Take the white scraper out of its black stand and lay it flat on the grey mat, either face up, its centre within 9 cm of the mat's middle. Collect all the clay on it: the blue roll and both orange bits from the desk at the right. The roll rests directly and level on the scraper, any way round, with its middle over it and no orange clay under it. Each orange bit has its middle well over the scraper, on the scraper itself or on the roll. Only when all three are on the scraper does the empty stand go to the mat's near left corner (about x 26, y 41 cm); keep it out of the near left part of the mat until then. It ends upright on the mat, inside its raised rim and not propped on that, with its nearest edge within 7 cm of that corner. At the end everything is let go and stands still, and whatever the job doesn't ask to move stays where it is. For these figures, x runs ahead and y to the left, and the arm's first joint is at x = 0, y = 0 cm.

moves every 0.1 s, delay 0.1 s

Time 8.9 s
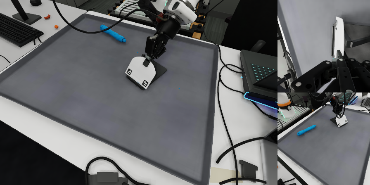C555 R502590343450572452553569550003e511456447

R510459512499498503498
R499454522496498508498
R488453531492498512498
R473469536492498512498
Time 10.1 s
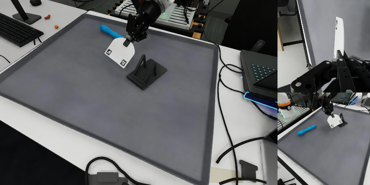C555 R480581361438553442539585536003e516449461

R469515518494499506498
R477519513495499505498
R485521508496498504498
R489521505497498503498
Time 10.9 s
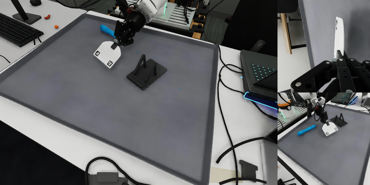C555 R469591367435546440533589531003e508453454

R499509499
R500506497
R500507497
R500508496
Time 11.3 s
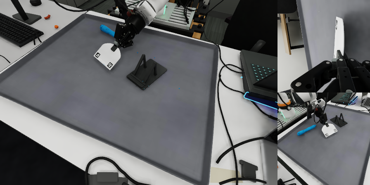C555 R469593368435546440533589532003e507454452

R499507496
R499507495
R499507495
R500505495
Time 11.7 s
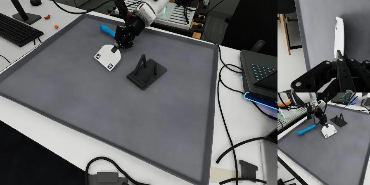C555 R469595368434546440533589532003e506455451

R500503495
R500501495
R500500495
R500500495
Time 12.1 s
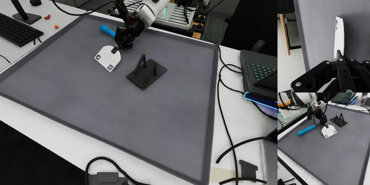C555 R469596368435546440533589532003e505456450

R500500496
R500500497
hold
hold
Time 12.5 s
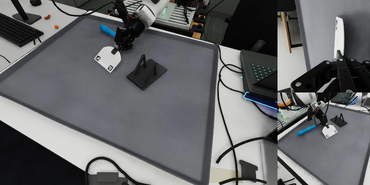C555 R469596367435544438532590531003e504457449

hold
R500500501500500500523
R500500501500501500523
R501500502500501500520
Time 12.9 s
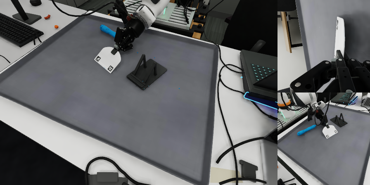C555 R469596367435544438532590531014e504457449

R501500503500500500511
R506500507
R510500511
R513500514
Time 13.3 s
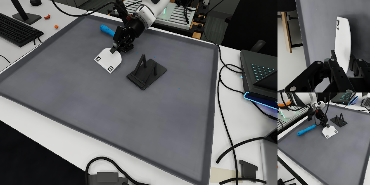C555 R469596367435544438532590531026e504457449

R514499514
R514497514
R513495513
R512494513
